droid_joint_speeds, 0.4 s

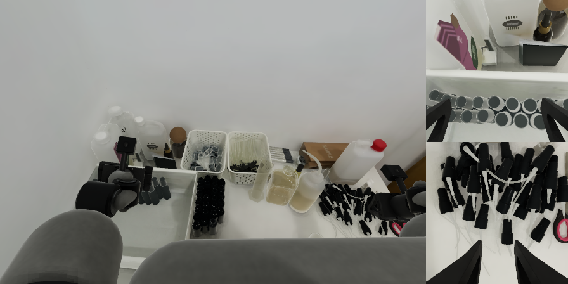R joints 38 45 45 -132 41 78 -14, 333 -430 119, 36 -3 -93, -8 -100 0, 32. L joints 35 32 17 -149 23 60 9, 433 294 176, 74 15 -66, 1 -98 -21, 89. Torso joints 709. Base. Camera 63 57 696, 69 -2 -73, -1 -100 1

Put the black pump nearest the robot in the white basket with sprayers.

[0.01, 0.19, -0.31, 0.38, 0.03, -0.26, 0.10, 0.63, 0.00, 0.00, 0.00, 0.00, 0.00, 0.00, 0.00, 0.01, 0.000, 0.000, 0.000, 0.000]
